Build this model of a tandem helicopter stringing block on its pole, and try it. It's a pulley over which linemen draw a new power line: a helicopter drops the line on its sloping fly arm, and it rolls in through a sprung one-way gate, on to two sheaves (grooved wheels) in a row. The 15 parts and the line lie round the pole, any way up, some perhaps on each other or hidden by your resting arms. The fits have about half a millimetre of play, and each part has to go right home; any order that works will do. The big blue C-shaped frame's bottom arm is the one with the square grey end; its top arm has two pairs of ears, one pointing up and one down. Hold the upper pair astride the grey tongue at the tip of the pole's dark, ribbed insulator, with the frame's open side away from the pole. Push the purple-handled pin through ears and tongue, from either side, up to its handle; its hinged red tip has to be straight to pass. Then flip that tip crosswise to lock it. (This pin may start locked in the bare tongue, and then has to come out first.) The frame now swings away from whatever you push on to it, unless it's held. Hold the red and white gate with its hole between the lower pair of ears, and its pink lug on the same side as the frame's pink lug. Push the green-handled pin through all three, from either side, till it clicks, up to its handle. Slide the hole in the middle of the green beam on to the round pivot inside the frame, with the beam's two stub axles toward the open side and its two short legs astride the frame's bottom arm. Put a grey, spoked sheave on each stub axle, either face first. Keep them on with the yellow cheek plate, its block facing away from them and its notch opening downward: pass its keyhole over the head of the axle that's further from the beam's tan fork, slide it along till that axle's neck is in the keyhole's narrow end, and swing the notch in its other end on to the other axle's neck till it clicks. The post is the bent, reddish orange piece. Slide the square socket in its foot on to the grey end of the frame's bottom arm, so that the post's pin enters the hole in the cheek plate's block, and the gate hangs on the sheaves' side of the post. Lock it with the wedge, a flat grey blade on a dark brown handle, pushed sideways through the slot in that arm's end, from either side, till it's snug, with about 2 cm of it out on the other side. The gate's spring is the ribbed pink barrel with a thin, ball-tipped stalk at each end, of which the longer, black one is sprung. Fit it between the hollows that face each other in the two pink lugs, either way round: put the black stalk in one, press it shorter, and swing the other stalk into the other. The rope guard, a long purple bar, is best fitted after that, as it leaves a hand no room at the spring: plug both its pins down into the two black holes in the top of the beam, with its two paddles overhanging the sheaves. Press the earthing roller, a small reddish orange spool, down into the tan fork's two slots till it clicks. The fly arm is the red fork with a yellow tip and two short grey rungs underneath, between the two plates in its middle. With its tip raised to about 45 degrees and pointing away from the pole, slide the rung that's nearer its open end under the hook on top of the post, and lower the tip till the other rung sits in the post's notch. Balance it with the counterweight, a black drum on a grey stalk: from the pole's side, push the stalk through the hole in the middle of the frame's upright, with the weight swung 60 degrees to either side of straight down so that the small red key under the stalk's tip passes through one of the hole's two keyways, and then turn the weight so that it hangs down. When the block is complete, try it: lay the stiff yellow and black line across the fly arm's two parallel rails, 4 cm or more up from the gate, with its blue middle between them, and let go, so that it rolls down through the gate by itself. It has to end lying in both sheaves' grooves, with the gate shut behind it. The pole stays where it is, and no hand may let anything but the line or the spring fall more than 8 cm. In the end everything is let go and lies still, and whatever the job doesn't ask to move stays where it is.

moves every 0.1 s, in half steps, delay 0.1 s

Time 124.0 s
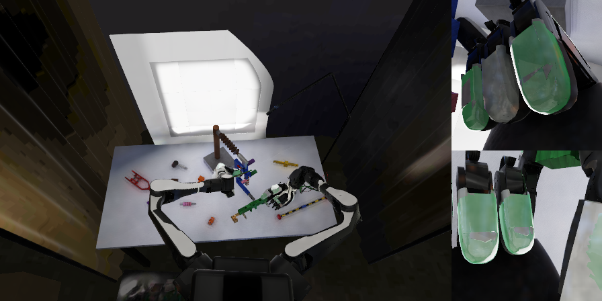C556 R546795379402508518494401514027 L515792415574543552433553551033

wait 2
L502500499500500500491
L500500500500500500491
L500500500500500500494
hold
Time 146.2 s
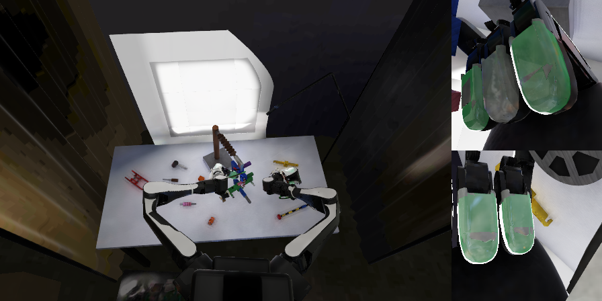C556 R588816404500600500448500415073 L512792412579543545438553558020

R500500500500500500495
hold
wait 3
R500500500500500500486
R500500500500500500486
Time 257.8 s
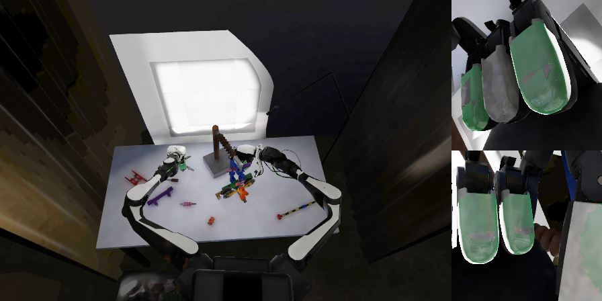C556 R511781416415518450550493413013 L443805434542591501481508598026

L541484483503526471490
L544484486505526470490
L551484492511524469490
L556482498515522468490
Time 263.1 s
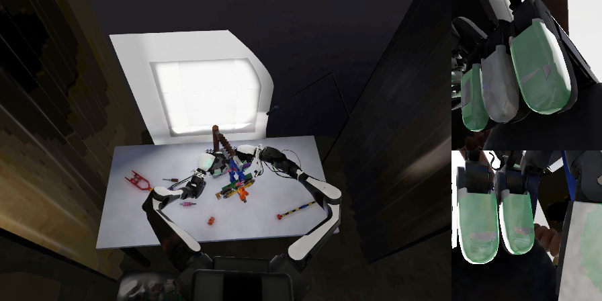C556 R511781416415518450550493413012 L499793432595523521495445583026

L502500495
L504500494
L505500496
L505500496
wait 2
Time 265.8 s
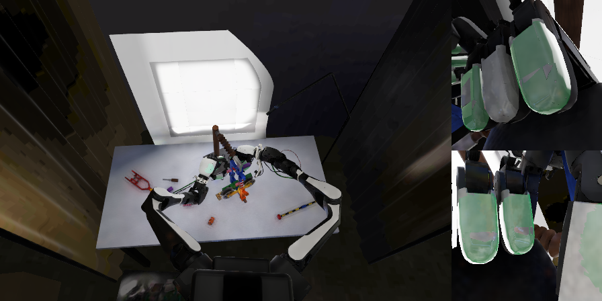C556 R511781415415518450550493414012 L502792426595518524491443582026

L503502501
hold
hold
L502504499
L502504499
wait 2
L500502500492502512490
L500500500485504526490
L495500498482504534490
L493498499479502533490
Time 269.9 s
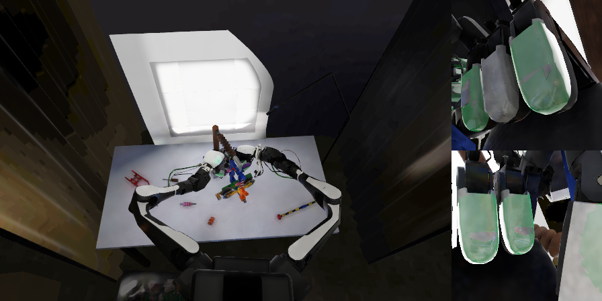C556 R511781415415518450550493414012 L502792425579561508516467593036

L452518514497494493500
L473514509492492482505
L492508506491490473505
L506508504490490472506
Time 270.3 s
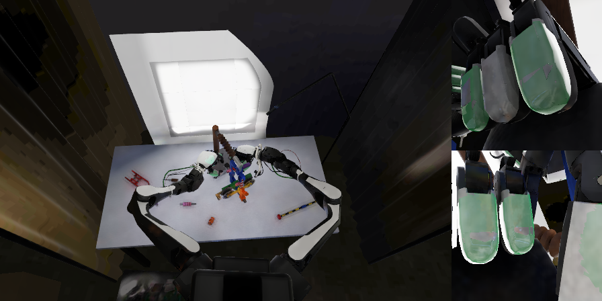C556 R511781415415518450550493414012 L495795426585553509508470595036

L516510497487490469505
L518510497489490468505
L516510497489490468505
L519510499490490472505
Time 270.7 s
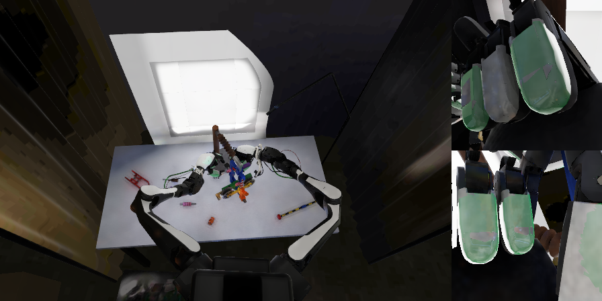C556 R511781415415518450550493414012 L498795426594533512495478598037

L522510500491490473505
L533510501495496483505
L544512506
L532508504500500500476
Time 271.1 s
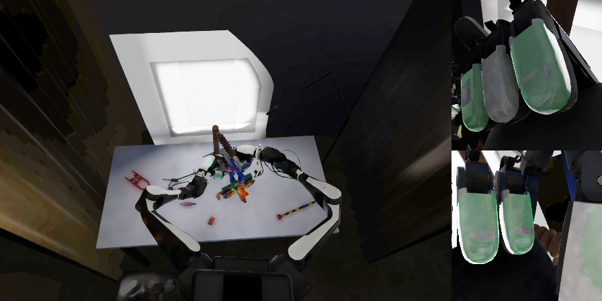C556 R511781415415518450550493414012 L502798426597520515488485598038

L516500502502500499476
L503498501501500497484
L501498502499500498491
L499498503500500500491
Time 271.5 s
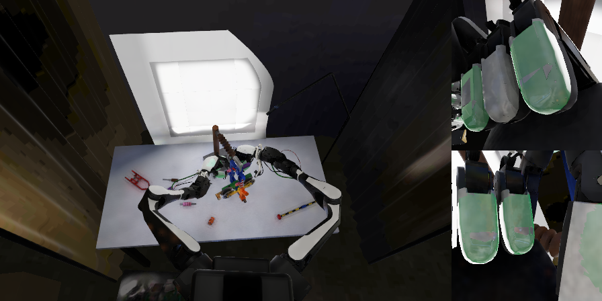C556 R511781415415518450550493414012 L505799427597520515488485598028

L501498502500500500492
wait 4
L497498499495500509490
L495498498489502520490
L491502495484502524490
L492502492481502523490
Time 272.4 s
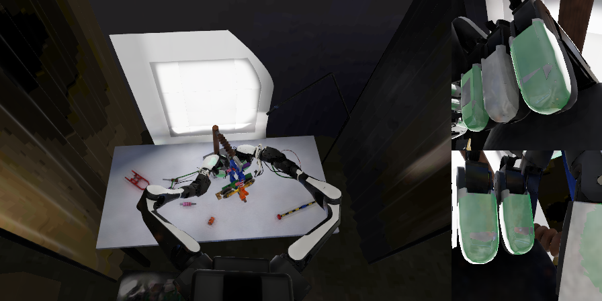C556 R511781416415518450549494413012 L505799427595530513490487599028

L492500492481502523490
L494500492481502523490
L496500491483504520490
L498500490483504520490
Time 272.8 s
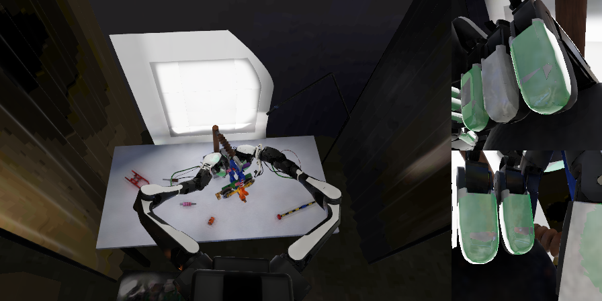C556 R511781416415517450549493413012 L503799426587548508494496600028

L496500491483502520490
L497498493483502520490
L498496494483502520490
L498496496484500518490
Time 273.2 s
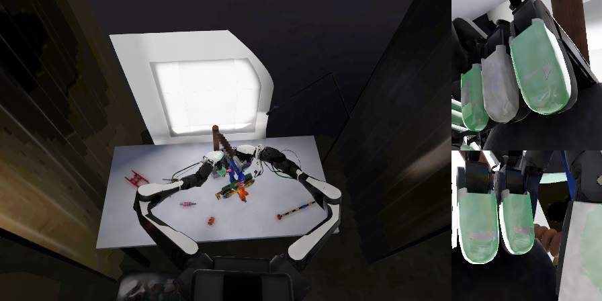C556 R511781416415517450550493413012 L502799425577564500496505600028

L505496496490500508490
L506498498
L503500497497500499517
L501500497499500498517
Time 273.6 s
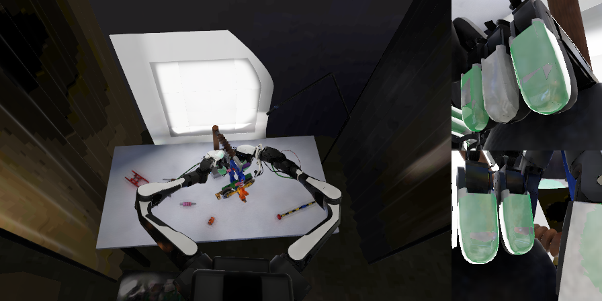C556 R511781416415517450550493413012 L501799425572569497495510599028

L502500499499500498510
L497504499498500501508
L498504496498500501506
L497502499500500500505
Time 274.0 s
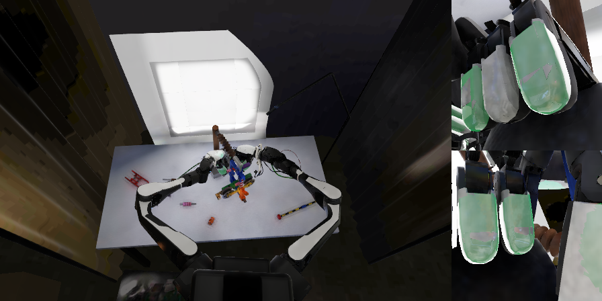C556 R511781416415518450550493413012 L502798425573568496495511599035

L500502500500500500505
hold
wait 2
L481504497
L465506495
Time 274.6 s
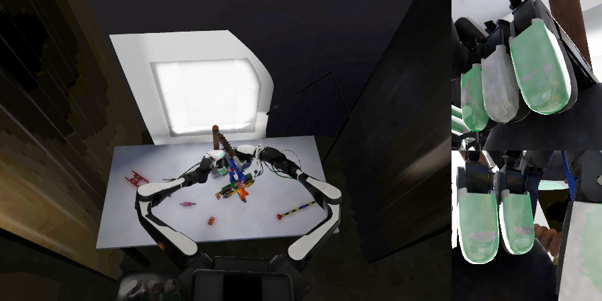C556 R511781416415518450550493413012 L502798425573568496495510599036

L461508495
L461506499
L475504497
L480504498
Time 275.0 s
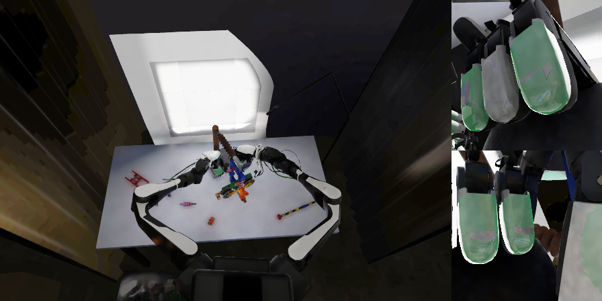C556 R511781416415518450550493413012 L496799425574568497495510599036

L482504499
L480504500
L480504500
L480504500
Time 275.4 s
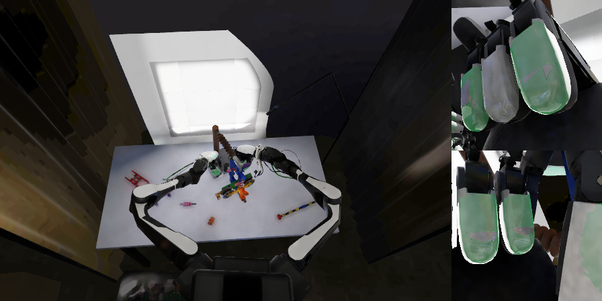C556 R511781416415518450550493413012 L493800424574567496495511599036

L481502501
L487502501
L494502500
L496500500
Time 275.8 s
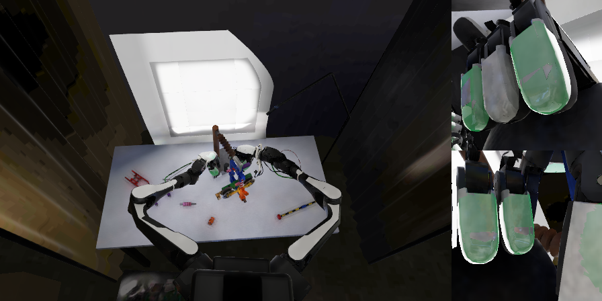C556 R511781416415518450550493413012 L491800424574567496496511599036

hold
hold
hold
hold
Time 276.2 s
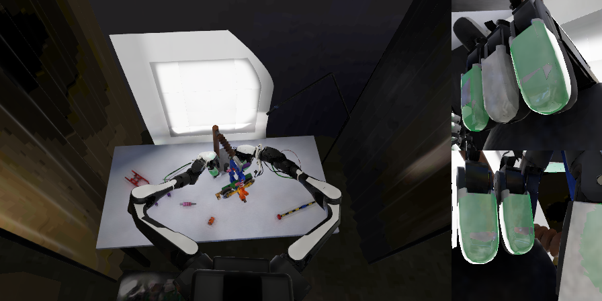C556 R511781416415518450550493413012 L491800424574568496495511599036

hold
L472514496503502512500
L446526495504502524500
L428532494504500529500
L454518498502498514500
L454516493503502516500
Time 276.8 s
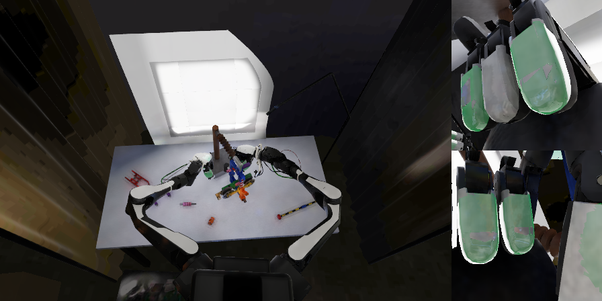C556 R511781416415518450550493413012 L481805424563578498495507600036

L442520492503504523500
L431524490503502527500
L427520492504502529500
L427516492505502528500
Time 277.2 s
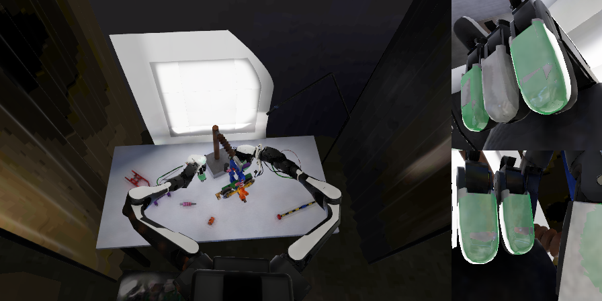C556 R511781416415518450550493413012 L470809422550587498496504600036

L431514490504502524500
L428512489503504527500
L424508491502504530500
L431506490502504525500
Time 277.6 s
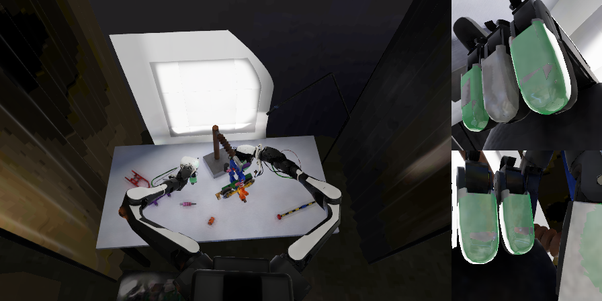C556 R511781416415518450550493413012 L456812421532595499499501600036

L431502490504504524500
L428500489503504527500
L433500489502504525500
L433496489503504527500
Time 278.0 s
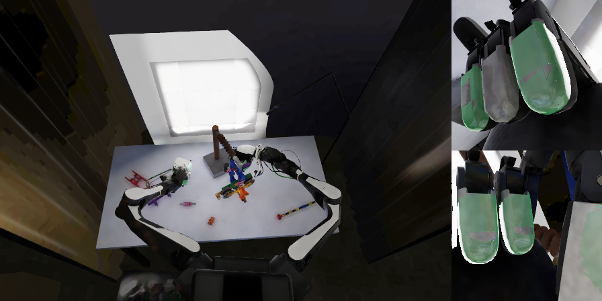C556 R511781416415518450550493413012 L442812419514599500502499600036

L435494490501506528500
L442492492501504523500
L463494494501502513500
L470494495501502513500
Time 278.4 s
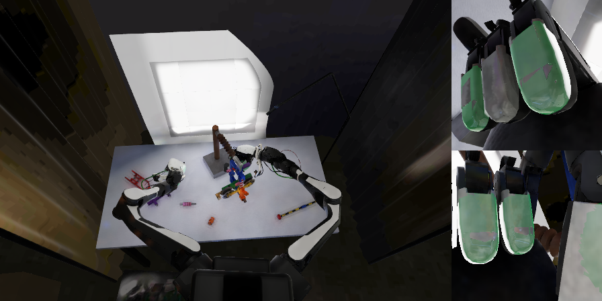C556 R511781416415518450550493413012 L430812417497600501506499600036

L472494495501504513500
L475494493500502511500
L476494495499502509500
L483496496500502506500
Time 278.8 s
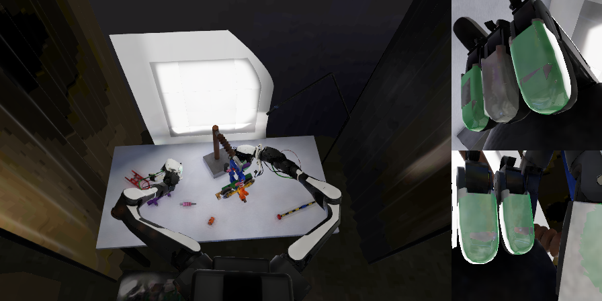C556 R511781416415518450550493413012 L425810417489599502508499600036

L484498498500502506500
L486498497500500506500
L486496497500500506500
L484496498500502506500
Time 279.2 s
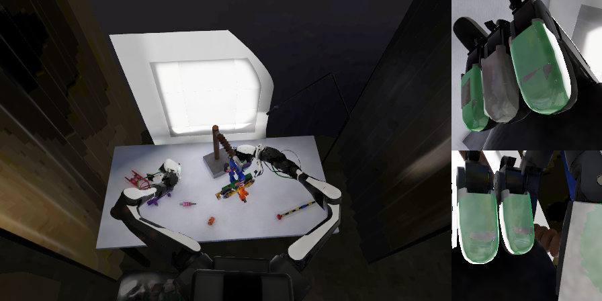C556 R511781416415518450550493413012 L422810416485599502509499600036

L490498498
hold
hold
hold
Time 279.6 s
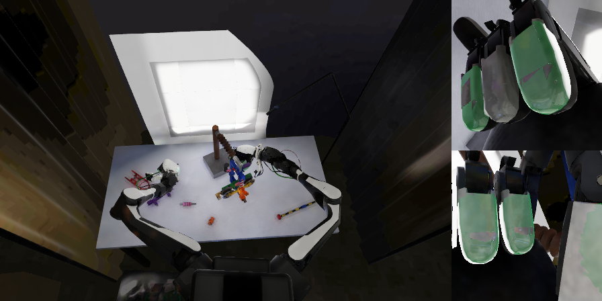C556 R511781416415518450550493413012 L420809416482598502510499599036

hold
L526514511500498500500
L551526522
L571534529500496496500
L564550523
L552562521
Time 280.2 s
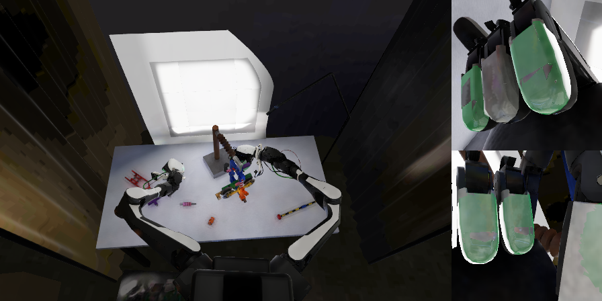C556 R511781416415518450550493413012 L427813419481598502508500600036

L526540515
L509534505
L499534503
L492524501499500503487
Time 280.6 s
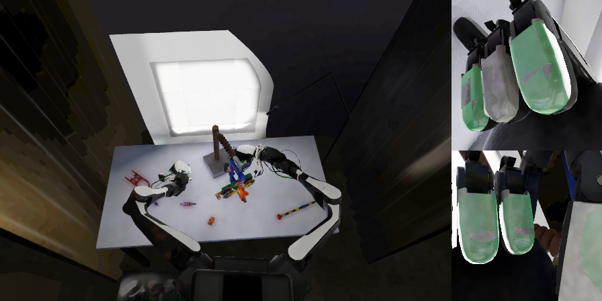C556 R511781416415518450550493413012 L432821421483599502508500600036

L496514502499500503487
L503510501500500500485
L503510501500500500489
L503510501500500500484
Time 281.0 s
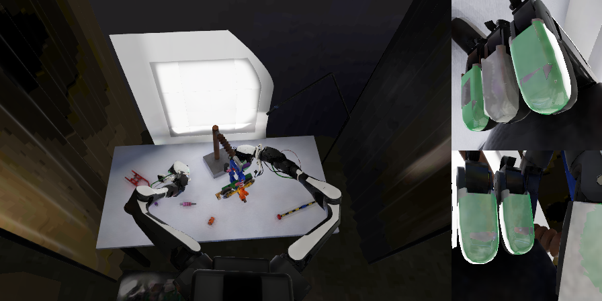C556 R511781416415518450550493413012 L431823421482598502508500600024

L504510500500500500487
L501506497500500500485
L503504497500500500488
L503504497498500501488
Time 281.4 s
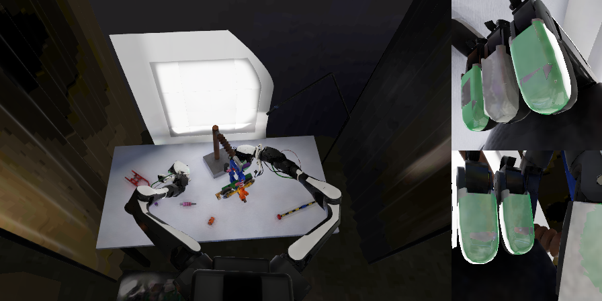C556 R511781416415518450550493413012 L431824422482598503507499600015

L501502497498500501488
hold
L504502498
hold
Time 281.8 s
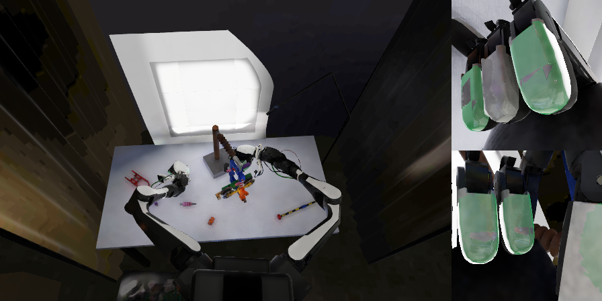C556 R511781416415518450550493413012 L430824422481598502507499600015

L502486499
L504468498
L504460498
L500452504
L495468504
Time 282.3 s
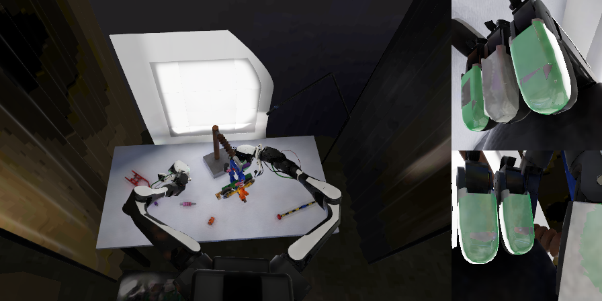C556 R511781416415518450550493413012 L431820421481598501508501600015

L497486503
L498496501
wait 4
R500502496495500498492
R502504490489500494492
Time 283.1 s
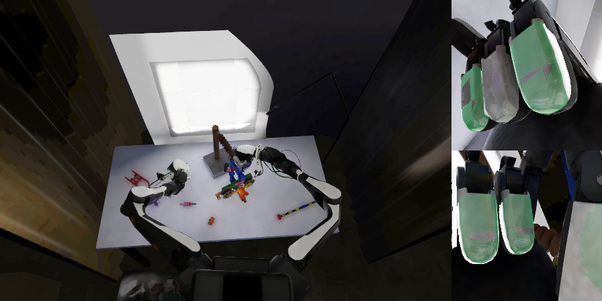C556 R511781415415518450550493413012 L431817421481598501508500600015

R501502493494500496492
hold
R497498499
R497498499
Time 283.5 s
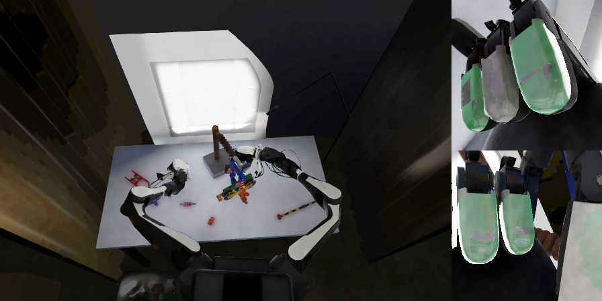C556 R511782415415518450549488414012 L431817421481598501508500600015

hold
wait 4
R497498499498500501529 L500476500501502497490
R497498499498500501529 L500450500501504497490
R497498499500500500521 L506432493506514498490
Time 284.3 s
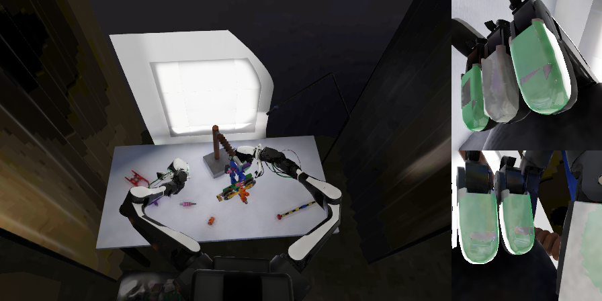C556 R511782414415517450549488414017 L432814421482598501509500600015

R499500503502500499513 L513426486507522497490
R499500503502500499509 L516434480504524500490
R499500503500500500507 L526442474504528500490
R501500502500500500505 L535444470505532502490
